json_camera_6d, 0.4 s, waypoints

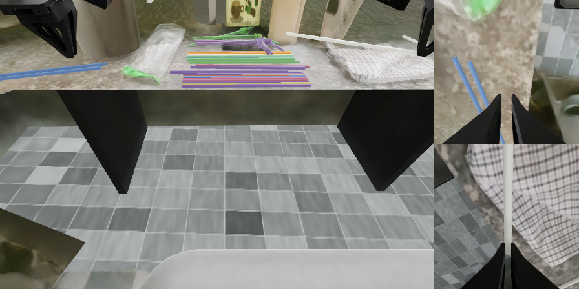R 379 -174 391, 4 66 75, 43 -69 58, 5. L -272 -173 393, 0 63 77, 4 77 -63, 10. Base. Camera 225, 0 -70 -72
{"right": {"position": [0.379, -0.174, 0.391], "rotation": [-0.901, -0.304, 0.309, 0.432, -0.691, 0.579], "gripper": 0.005}, "left": {"position": [-0.272, -0.173, 0.393], "rotation": [0.999, -0.025, 0.026, 0.036, 0.774, -0.633], "gripper": 0.010}, "base": [0.000, 0.000, 0.000]}

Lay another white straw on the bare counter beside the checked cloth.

{"right": {"position": [0.415, -0.165, 0.385], "rotation": [-0.815, -0.407, 0.414, 0.576, -0.653, 0.492], "gripper": 0.003}, "left": {"position": [-0.219, -0.171, 0.396], "rotation": [0.999, -0.027, 0.035, 0.043, 0.737, -0.675], "gripper": 0.011}, "base": [0.000, 0.000, 0.000]}
